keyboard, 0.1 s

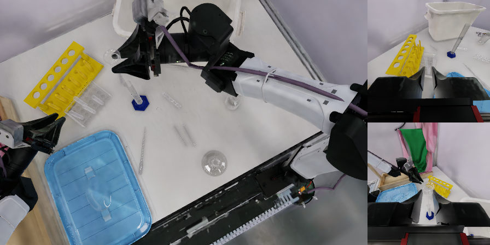R -143 451 230, -99 -7 -8, -9 4 100, 28. L -353 619 145, 44 10 89, 90 -2 -44, 23. Camera 741, -1 98 21, 100 1 0

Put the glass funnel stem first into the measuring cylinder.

R> f8 x10
